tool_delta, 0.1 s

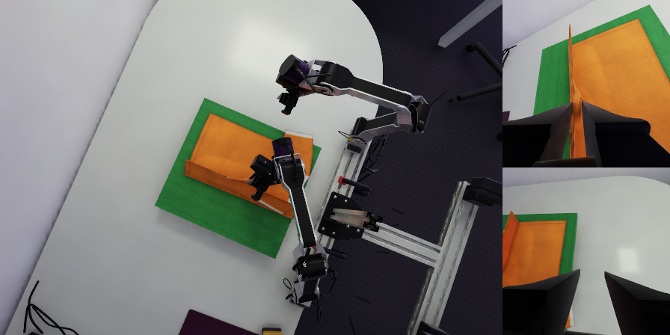R 109 989 335, -39 91 16, 37 0 93, 39. L 10 1052 56, -59 80 -11, 43 42 80, 13. Camera 1222, 1 100 10, 100 -1 0

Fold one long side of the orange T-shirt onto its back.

R500500500500500500501 L493525512515501512497
